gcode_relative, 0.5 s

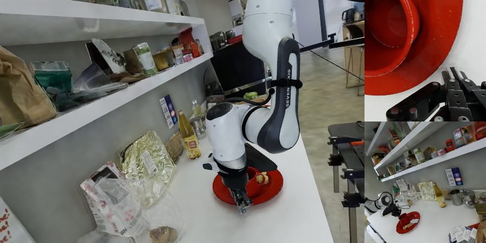R 504 227 35, 6 -7 -100, -61 79 -10, 0. Camera 332 716 525, 47 -83 -29, -87 -38 -31

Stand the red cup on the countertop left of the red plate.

G91 G1 X2.9 Y-38.2 Z58.9 A2.2 B1.2 C-12.9 S35.7
